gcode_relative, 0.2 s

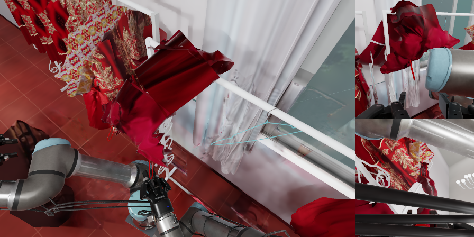R 91 245 1505, 61 78 13, -69 44 57, 29. L -91 705 1598, 70 -60 -38, -65 -76 0, 54. Camera -127 -2 2360, 48 26 -83, 48 -88 0

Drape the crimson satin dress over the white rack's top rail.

T1 G91 G1 X7.9 Y-1.0 Z-0.3 A0.0 B0.0 C0.0 S0.3
T2 G91 G1 X0.0 Y0.0 Z0.0 A0.0 B0.0 C0.0 S54.3
